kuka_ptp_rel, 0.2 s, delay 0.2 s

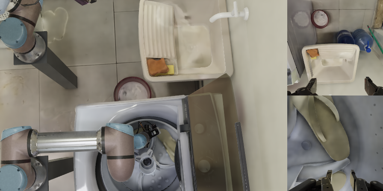R joints 89 3 90 -195 -81 8, 560 -134 222, 22 15 -97, 10 98 17, 38. L joints 72 -127 112 -103 -80 -15, 377 362 1133, 51 1 -86, 0 100 1, 88. Camera 523 -193 2177, 1 15 -99, 100 -6 0

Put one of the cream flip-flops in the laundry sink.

R: PTP_REL {A1 -0.27, A2 -0.82, A3 0.36, A4 7.62, A5 -1.94, A6 -7.68}
R: GRIP(37.9)
